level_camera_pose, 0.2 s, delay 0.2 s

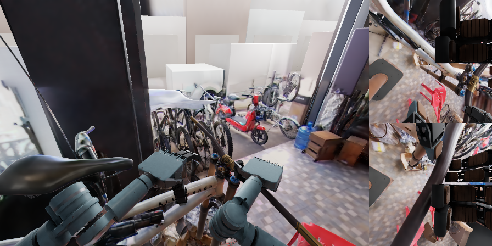R 270 485 472, 0 100 8, -91 3 -40, 26, tips -71 -75 106, -77 -117 114, -49 -115 106, -14 -80 58, 5 -92 53. L -9 417 393, 14 99 2, 20 -5 98, 143, tips -81 48 120, -116 207 90, -90 219 86, -12 82 60, 8 92 52. Base. Head -15 25. Camera 1697, 0 44 90, 100 1 0
R567621368500600508409503460026t500500500i500500500m500500500r500500500l500500500 L498604348514599502520495598143t500500500i500500500m500500500r500500500l500500500 B500500500 E500500

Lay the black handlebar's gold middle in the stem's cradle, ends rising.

R568622368499600509408502460000 L498604348514599502520495598145
